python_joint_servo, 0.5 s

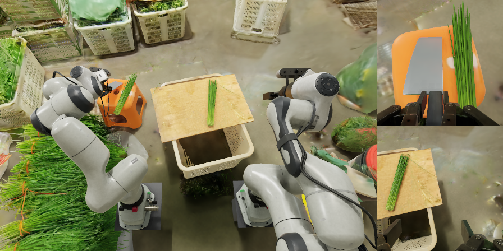R joints -6 -64 -5 -162 -2 126 -9, 350 -360 407, 48 -2 -88, 0 -100 3, 88. L joints 46 44 -24 -105 5 163 41, 677 551 42, 36 -10 -93, -28 -96 0, 29. Camera -197 45 1205, 46 -1 -89, -2 -100 0
right.servo_j([-0.105, -1.118, -0.093, -2.824, -0.028, 2.195, -0.164])
right.gripper.move(0.088)
left.servo_j([0.795, 0.775, -0.416, -1.838, 0.085, 2.836, 0.723])
left.gripper.move(0.029)

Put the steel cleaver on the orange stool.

left.servo_j([1.106, 0.977, -0.657, -1.984, 0.089, 3.179, 0.978])
left.gripper.move(0.000)
